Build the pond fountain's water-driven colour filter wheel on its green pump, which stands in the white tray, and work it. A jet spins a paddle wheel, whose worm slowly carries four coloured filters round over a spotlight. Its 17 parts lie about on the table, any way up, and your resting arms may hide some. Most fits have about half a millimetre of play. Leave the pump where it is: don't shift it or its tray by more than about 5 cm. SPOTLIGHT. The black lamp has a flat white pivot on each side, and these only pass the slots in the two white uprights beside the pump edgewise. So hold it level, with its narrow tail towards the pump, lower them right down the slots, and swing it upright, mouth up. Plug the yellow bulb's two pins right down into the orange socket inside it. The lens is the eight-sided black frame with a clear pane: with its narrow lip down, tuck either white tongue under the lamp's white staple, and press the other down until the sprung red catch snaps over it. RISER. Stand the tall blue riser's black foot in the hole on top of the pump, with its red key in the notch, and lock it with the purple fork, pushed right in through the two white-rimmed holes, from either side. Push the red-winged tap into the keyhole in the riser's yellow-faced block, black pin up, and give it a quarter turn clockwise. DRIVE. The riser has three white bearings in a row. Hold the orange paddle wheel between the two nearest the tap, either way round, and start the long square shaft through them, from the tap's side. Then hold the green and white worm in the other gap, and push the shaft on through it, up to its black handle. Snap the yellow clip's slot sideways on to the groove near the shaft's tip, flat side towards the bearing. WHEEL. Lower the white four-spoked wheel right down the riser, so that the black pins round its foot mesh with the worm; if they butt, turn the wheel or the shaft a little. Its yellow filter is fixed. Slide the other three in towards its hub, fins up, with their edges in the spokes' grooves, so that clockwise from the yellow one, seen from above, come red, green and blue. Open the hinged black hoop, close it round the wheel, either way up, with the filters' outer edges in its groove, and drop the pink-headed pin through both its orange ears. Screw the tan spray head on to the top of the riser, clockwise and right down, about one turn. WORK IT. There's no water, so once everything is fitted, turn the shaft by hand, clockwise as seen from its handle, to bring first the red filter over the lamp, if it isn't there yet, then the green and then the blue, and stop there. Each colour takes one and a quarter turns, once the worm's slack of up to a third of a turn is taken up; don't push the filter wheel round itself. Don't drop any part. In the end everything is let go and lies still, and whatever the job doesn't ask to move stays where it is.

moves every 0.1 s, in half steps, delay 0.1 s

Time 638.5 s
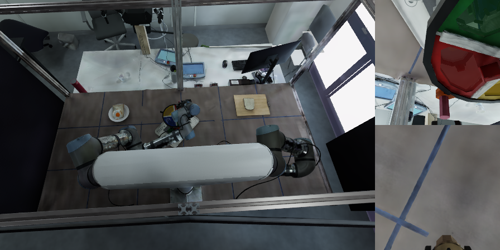C564 R576893354500600500413500451043 L490836464466570563413501451022

hold
hold
hold
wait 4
R494488506 L492498492502502496500
R487480511 L485496483504504492500
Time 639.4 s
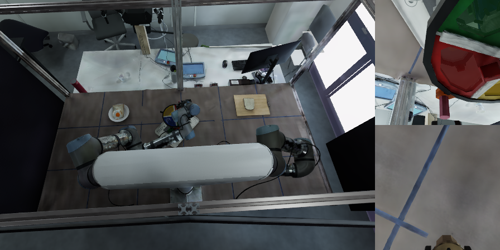C564 R576893354500600500413500451043 L490836464466570563413501451022

R483472517 L477494475505506488500
R479468523 L474492470507508484500
R479470521 L474494468507508486500
R479468523500498500490 L476494471507506486500
R477468523 L477494475505506488500
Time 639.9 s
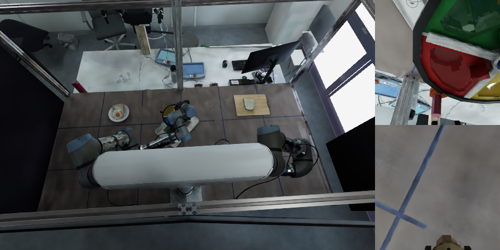C564 R573889357500600500413500451043 L487835461472570566411508454022

R477466523 L479494477505504488500
R475466523500496500490 L481496477505504490500
R475464525 L483496477505504490500
R475464525 L483496477505506490500
R475464525 L483496477505506490500
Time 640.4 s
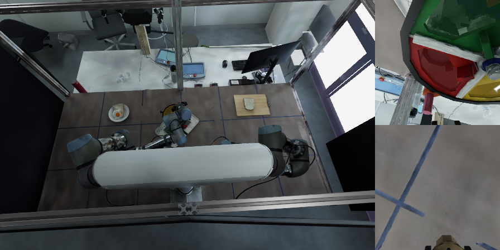C564 R569884360500600500414500449043 L483834457478569569411514457022

R475464525 L483496479505506490500
R475466525500498498490 L481496479503504490500
R475466525 L481496479503504490500
R473466524 L481496477503504490500
R473466524 L483496477503504488500
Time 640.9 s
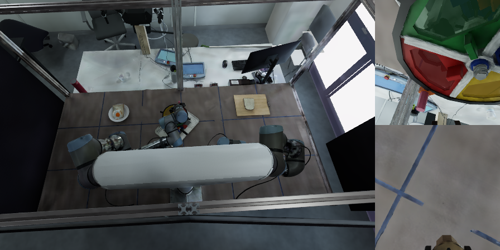C564 R565879364501600500414501449043 L481833454483569570411519459022

R473464524 L483496477505504488500
R473464524500498500490 L483496477505506488500
R473464524 L483496477505506490500
R475466525 L483496479505506490500
R474466527500496500490 L483494479505504490500
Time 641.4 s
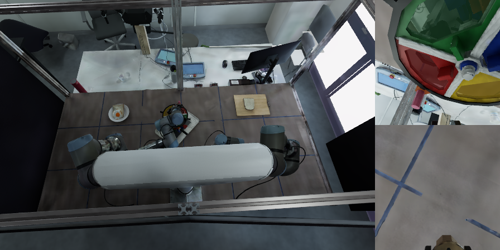C564 R561874367501600500415501448043 L478833452488568572411525462022

R472468526 L483494479505504490500
R472468526 L481494477505504490500
R472468526 L481494477503504490500
R472468526 L481496477503504490500
R472468526 L481496477503504490500
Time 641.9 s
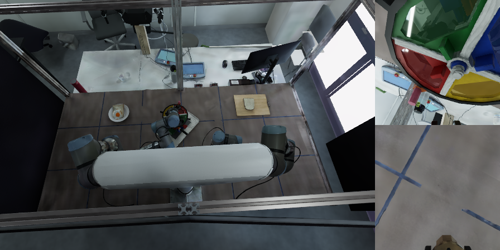C564 R557869371501600500415501447043 L475832449493567574411530464022

R472468526500498498490 L483496477503504488500
R472468526 L483496477505504488500
R472470526 L483496477505504488500
R472470526 L483496479505506490500
R472470528 L483494479505504490500
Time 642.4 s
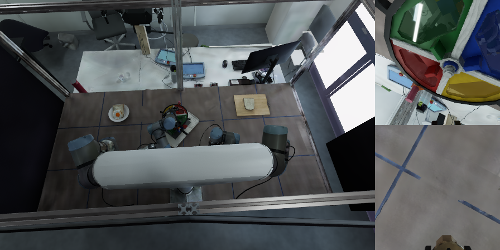C564 R553864374502600500416502446043 L472831446498566575413536467022

R472472528500498500490 L483494479503504490500
R472472528 L483494477503504490500
R472472528 L481494477503504490500
R470472528500496500490 L481494477503506488500
R472472528 L483496477505506488500
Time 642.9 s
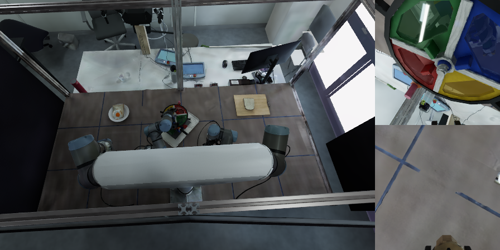C564 R548860378502600500416502446043 L470830443503564577414540469022

R470472528 L483496477505504488500
R470472528 L483496477505504490500
R470474528 L483494479505504490500
R470474528 L483494479503504490500
R470474530500498498490 L481494479503504490500
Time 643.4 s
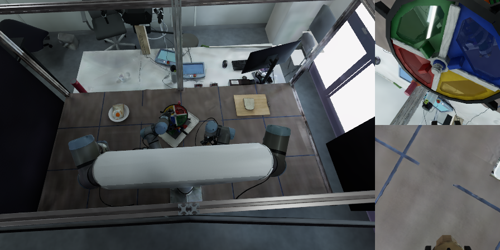C564 R544856382502600500417502444043 L467829440508562578415546472022

R468474530 L481494479503504488500
R468474530 L481494477503504488500
R470474528 L483494477503504488500
R470474528500498500490 L483494477503504488500
R470474530 L483494477503504490500
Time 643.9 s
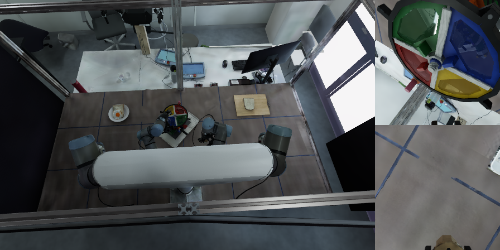C564 R539851387502600500417502444043 L464828437514560579418551475022

R468476530 L483494477503504490500
R468476532500496500490 L483494477505504490500
R468476532 L483494479505504488500
R468476532 L483494479505504488500
R468476530 L481494479503504488500
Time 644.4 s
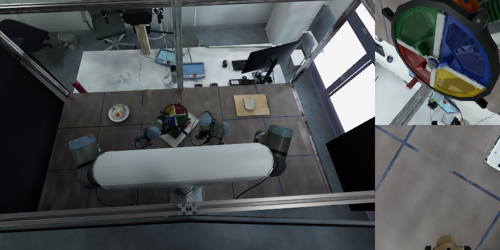C564 R534848391502600501418502442043 L461827434518558580420556478022

R468478530 L483494479503504490500
R468478530 L483494477503504490500
R466478530500498500490 L483494477503504490500
R466480532 L483494477503504488500
R466480532 L481494479503504488500
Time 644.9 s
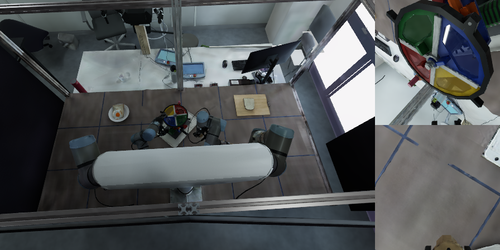C564 R529844395502600501419502442043 L458826431523555580423561480022

R466480532 L481492479503504488500
R466480532498498500490 L481492479503504488500
R466480532 L483492477505504488500
R466480532500496500490 L483494477505504490500
R466480534 L483494477505504490500
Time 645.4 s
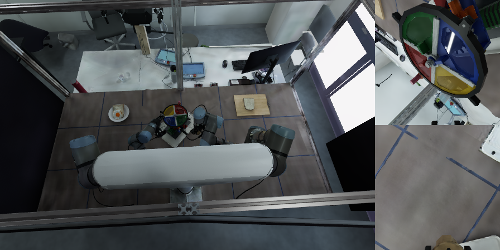C564 R524841400502600500419502441043 L455825428527552581426565483022

R466482534 L483494479503504490500
R466482534 L483494479503504488500
R464484534 L481494479503504488500
R464484534500498500490 L481494477503504488500
R464484534 L481492477503504488500
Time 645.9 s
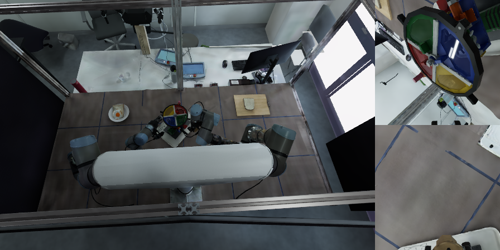C564 R519839404502600501420502440043 L453825425531550581429569485022

R464484534 L481492477503504488500
R466484534 L483492479503504490500
R466486534498498500490 L485494481503504490500
R466486534 L485494481503502490500
R464488534 L487494483502502492500
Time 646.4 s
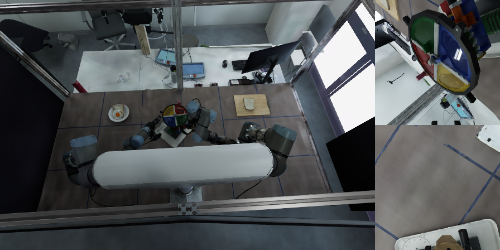C564 R514837409502600500421502439043 L450824422535547581433573487022

R464488534500496500490 L487494483502502492500
R462488534 L487494483502502492500
R462488536 L487496483502502492500
R462488536 L487496483502502492500
R464488536 L489496483500502492500
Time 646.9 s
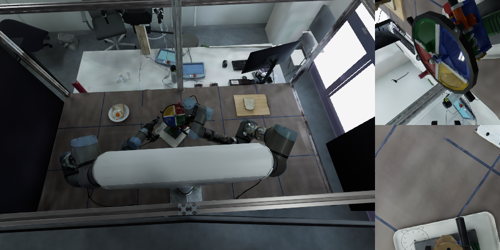C564 R509835413503600500421502438043 L448823420538544581436576489022

R464490534 L491496485500502492500
R464492534500498502490 L491496487500502494500
R462492536 L493496490500502494500
R462492536 L492496492
R462494536500496500490 L494496492500502496500
